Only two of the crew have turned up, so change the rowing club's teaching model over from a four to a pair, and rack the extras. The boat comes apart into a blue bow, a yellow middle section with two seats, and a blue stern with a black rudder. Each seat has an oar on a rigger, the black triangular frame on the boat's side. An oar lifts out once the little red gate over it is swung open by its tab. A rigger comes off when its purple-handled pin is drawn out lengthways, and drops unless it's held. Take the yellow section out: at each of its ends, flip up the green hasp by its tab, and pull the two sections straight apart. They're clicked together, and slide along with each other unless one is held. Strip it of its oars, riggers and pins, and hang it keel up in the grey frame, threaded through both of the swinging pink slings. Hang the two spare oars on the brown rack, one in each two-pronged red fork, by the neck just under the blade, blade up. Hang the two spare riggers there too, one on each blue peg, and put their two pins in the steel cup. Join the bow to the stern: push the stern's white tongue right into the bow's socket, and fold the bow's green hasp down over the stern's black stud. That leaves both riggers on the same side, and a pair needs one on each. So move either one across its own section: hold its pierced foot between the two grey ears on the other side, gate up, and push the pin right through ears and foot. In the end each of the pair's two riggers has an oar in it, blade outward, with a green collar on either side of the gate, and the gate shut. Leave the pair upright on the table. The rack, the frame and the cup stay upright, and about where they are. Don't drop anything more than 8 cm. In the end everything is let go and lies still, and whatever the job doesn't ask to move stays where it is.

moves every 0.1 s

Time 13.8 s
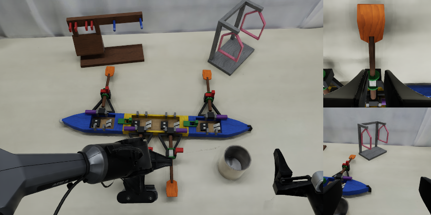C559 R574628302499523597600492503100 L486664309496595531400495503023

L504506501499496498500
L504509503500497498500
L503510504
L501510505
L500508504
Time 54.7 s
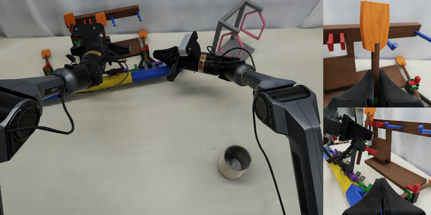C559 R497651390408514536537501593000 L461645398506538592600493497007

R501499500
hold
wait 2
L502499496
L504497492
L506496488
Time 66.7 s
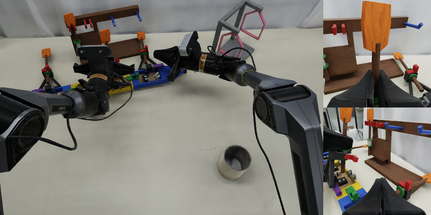C559 R497651390408514536537501593000 L464647386503528596600499497007

L502496496490499495494
L503496493492499495494
L503496490494499496494
L504496489496499496494
L505495488498500497494
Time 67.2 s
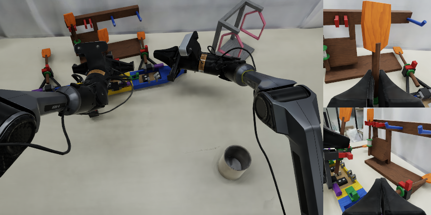C559 R497651390408514536537501593000 L464647384502538592600493500007

L506495487
L507496487501500498494
L507496487502500499494
L506496487503500499494
L506497488
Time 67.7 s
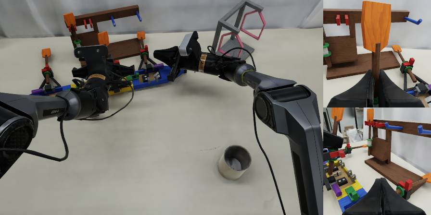C559 R497651390408514536537501593000 L464646381502537593600494500007

L505499489
L505501493
L506504495499501499494
L506505497
L506507498497501499494
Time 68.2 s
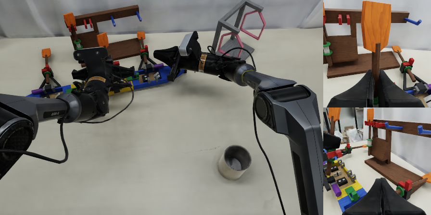C559 R497651390408514536537501593000 L464646380502536593600493501007

L505507498497501499494
L506507497497501499494
L506507496497501499494
L506507496497502499494
L506507495497501499494
L506508495497501499494
L506507495
L506507495
L506507495497501499494
L506507496
L506507495
L506507495
L506507495
L505507496
L505507496
L504507496
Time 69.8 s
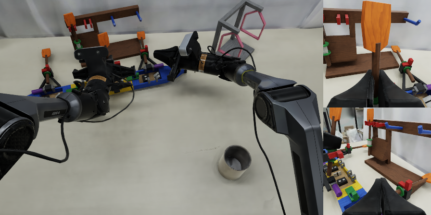C559 R497651390408514536537501593000 L465646380502536593600492501007

L504506496
L504506496
L504506496
L504506496
L504506496
L503505497
L502505497
L501504498
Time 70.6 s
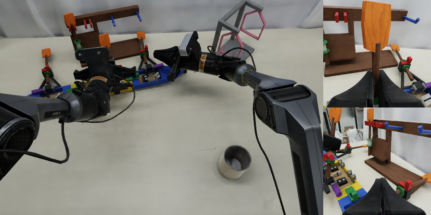C559 R497651390408514536537501593000 L465647380503537593600492501007

L501503498
L501503498
L501503498
L501503498
L500503499
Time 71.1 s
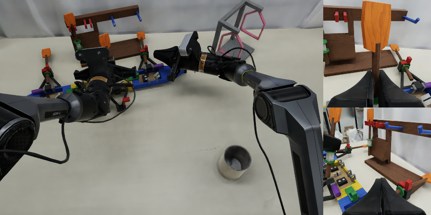C559 R497651390408514536537501593000 L465647380503537593600491501007

L500503499
L500503499
L500503499
L500503499
L500502499
L500502499
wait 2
L499491500501500501494
L498481501
L492471511507500501494
L486463521512499501494
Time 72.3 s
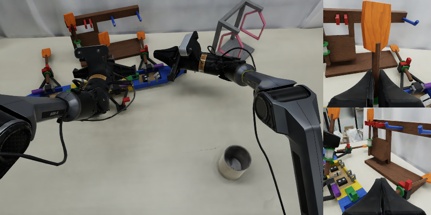C559 R497651390408514536537501593000 L465645379502538593600492501007

L480470532515499501494
L475479538516498502494
L477490535514499503494
L481504531510500503494
L485510527508501503494
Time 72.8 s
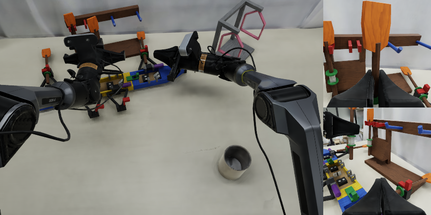C559 R497651390408514536537501593000 L456642393500523597600494501007

L487511523507502503494
L491506517506502502494
L493501516506502501494
L494498515505501501494
L494497515505501501494
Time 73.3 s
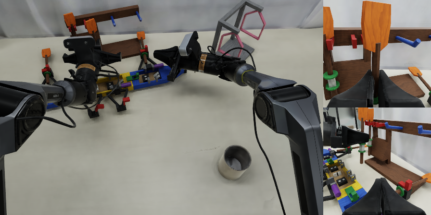C559 R497651390408514536537501593000 L453648399502520598600496499007

L494497513504501501494
L494495511504501501494
L495493511504501501494
L495492511503500501494
L495492511
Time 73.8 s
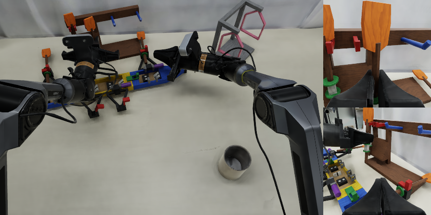C559 R497651390408514536537501593000 L451649403502518598600496499007

L495494510
L496496507
L498496505
L499495503
L499495503
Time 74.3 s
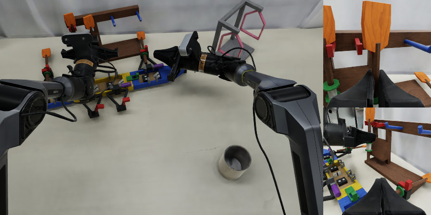C559 R497651390408514536537501593000 L451649405502518598600496499007

L499494503
L499494503
L499495502
L499494502
L499495502
L499495502
L499495502
L499495502
L499495502
L499495502
L499495502
L499496502
L499497501
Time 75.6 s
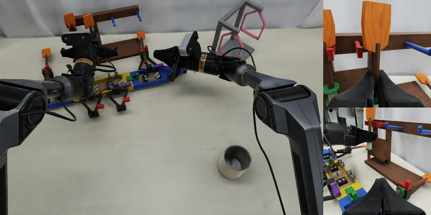C559 R497651390408514536537501593000 L450648405502517599600496499007

L500498500
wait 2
L498498503
L497498505
L497499505
L496501505
L495502506
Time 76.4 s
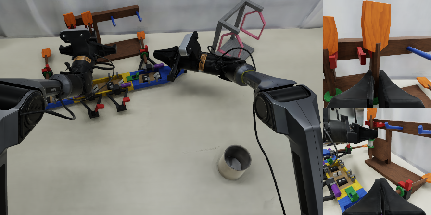C559 R497651390408514536537501593000 L449647407502516599600497499007

L496502504
L498503502
L500503501
L501503500
L501502500
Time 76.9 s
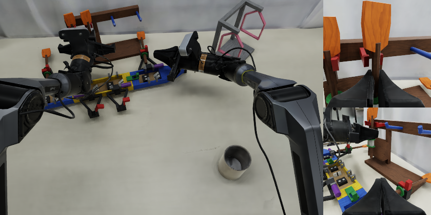C559 R497651390408514536537501593000 L448647408502516599600497499007

hold
L500502500
hold
hold
L500502500
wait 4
L500500503
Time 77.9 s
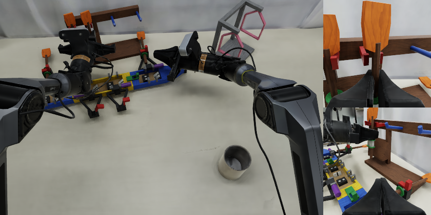C559 R497651390408514536537501593000 L448648408502516599600497499007

L499500505
L498500507
L497500509
L497501510
L497501509
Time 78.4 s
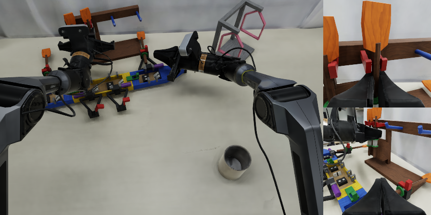C559 R497651390408514536537501593000 L447648411502516599600497499007

L498501507
L499503505
L499505503
L500507502
L500508501
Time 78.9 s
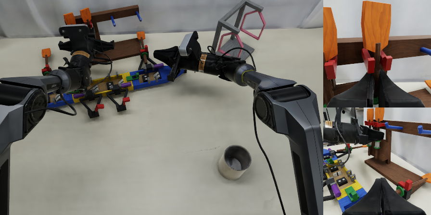C559 R497651390408514536537501593000 L447650413502517598600497499007

L500504500
hold
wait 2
R509498494496506498500 L500499500502501500517
R518496488493512495500 L500499500502501500518
R526494483492518492500 L499498490501500500513
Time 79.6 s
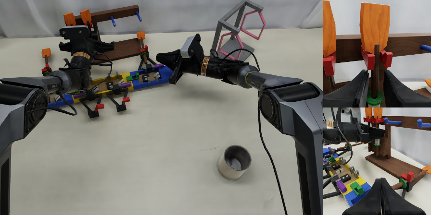C559 R500651386411520541543506590000 L447651413503516599600497498023

R530491481494521490500 L499498479
R533491480495521488500 L501495471499498494500
R535492479496521487500 L503490470500497488500
R524495486498515490500 L504489479501498489500
R525495484498514490500 L505490483501497486500
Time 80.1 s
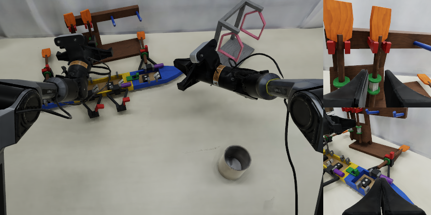C559 R513648378428535560565504576000 L447649404502517599599488500023

R528495481498514488500 L505491485500496483500
R525496483498512489500 L505493487500497485500
R527495482498512489500 L505492488500497484500
R531495479498513489500 L505492487500496483500
R529496480498512489500 L505493488500496484500
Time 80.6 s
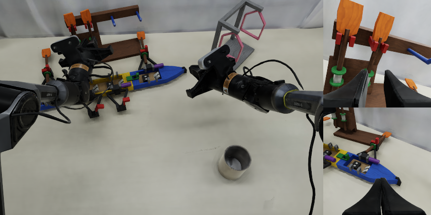C559 R524645370446547570577495563000 L449647399501517598594467505023

R531495479497512489500 L506492488500496484500
R532495477496512489500 L505492488500496484500
R533495476495512489500 L505492488500497484500
R534495475495512489500 L505492488500497484524
R535495474494512490500 L505493488500497484524
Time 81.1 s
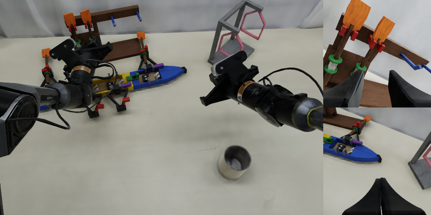C559 R537642360465556575585486550000 L451644395501517598585448509040

R536495472494512491500 L506492489500496484512
R526497480495509493500 L504494491501497489500
R526497480494509494500 L504494491501497489500
R529496477493510495500 L504493491501497488500
R534495473492511495500 L505492490500497485500
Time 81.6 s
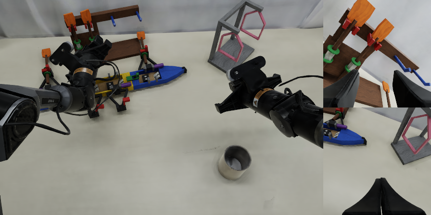C559 R549638351480564574590482540000 L453642393500517599574434511046

R527498479494509496500 L504493492500498489500
R528498479493510498500 L504493492501498489500
R531497476492511499500 L505493491501497488500
R536495472491512499500 L506492490501497485500
R527498479493508500500 L505493492501498489500
